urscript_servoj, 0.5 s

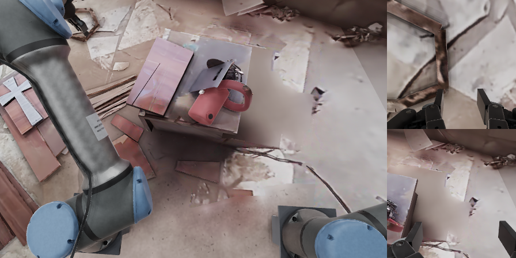R joints -71 -53 -111 -77 82 14, 373 -358 639, 50 2 -86, 3 -100 -1, 87. L joints -61 -151 -65 -53 87 62, 764 556 81, 4 -5 -100, -56 -83 2, 42. Camera 74 -4 959, 29 5 -96, 6 -100 -4
servoj([-1.2459, -0.9225, -1.9393, -1.3359, 1.4331, 0.2455]) # right
rq_move(2) # right
servoj([-1.0700, -2.6395, -1.1360, -0.9223, 1.5158, 1.0853]) # left
rq_move(133) # left

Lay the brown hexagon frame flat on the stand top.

rq_move(0) # right
servoj([-1.1131, -2.8401, -0.8285, -1.0410, 1.5712, 1.0074]) # left
